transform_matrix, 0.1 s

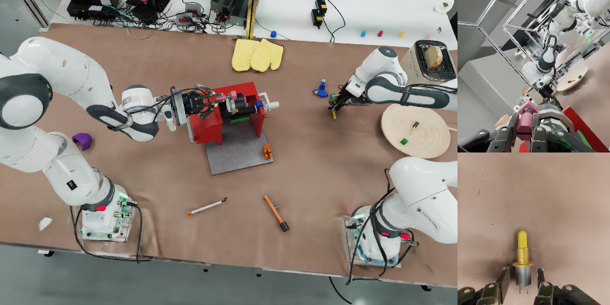R 537 -416 23, -5 25 -97, -25 93 25, 33. L 343 104 285, 31 -95 1, -71 -24 -66, 17. Camera -283 28 1110, 44 3 -90, 9 -100 1
right matrix: -0.966 -0.254 -0.046 0.537 -0.258 0.935 0.245 -0.416 -0.019 0.249 -0.968 0.023; gripper: 0.033
left matrix: -0.626 -0.715 0.312 0.343 -0.201 -0.238 -0.950 0.104 0.754 -0.657 0.006 0.285; gripper: 0.017

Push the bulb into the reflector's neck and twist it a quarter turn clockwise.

right matrix: -0.966 -0.254 -0.045 0.537 -0.258 0.935 0.245 -0.418 -0.020 0.248 -0.968 0.030; gripper: 0.000
left matrix: -0.625 -0.712 0.320 0.348 -0.213 -0.239 -0.947 0.093 0.751 -0.661 -0.003 0.285; gripper: 0.000
